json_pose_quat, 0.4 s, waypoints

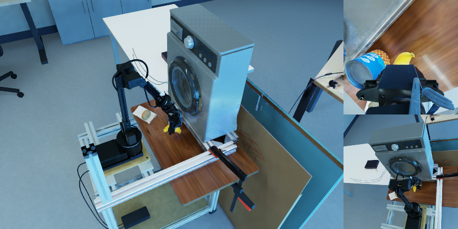R 208 37 72, 18 26 -95, -62 -72 -31, 27. Camera -124 -689 934, 29 65 -70, 91 -42 -1
{"arm": {"position": [0.208, 0.037, 0.072], "rotation": [0.152, -0.928, 0.338, -0.039], "gripper": 0.027}}

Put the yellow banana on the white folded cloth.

{"arm": {"position": [0.147, 0.185, 0.081], "rotation": [0.080, -0.983, 0.164, -0.017], "gripper": 0.000}}
